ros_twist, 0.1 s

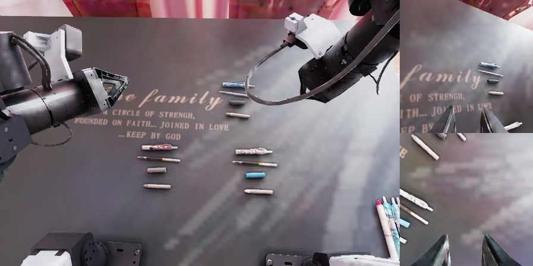R 322 -189 202, 23 6 -97, 62 -78 10, 29. L 307 171 217, 73 -42 -54, -12 -85 51, 23. Camera 59 -11 557, 41 6 -91, 7 -100 -3

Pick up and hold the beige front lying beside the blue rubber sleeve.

right_twist: {linear: {x: 0.042, y: 0.075, z: -0.090}, angular: {x: -0.10, y: 0.12, z: 0.54}}
right_gripper: {position: 0.029}
left_twist: {linear: {x: 0.036, y: -0.094, z: -0.053}, angular: {x: -0.48, y: -0.29, z: -0.25}}
left_gripper: {position: 0.022}
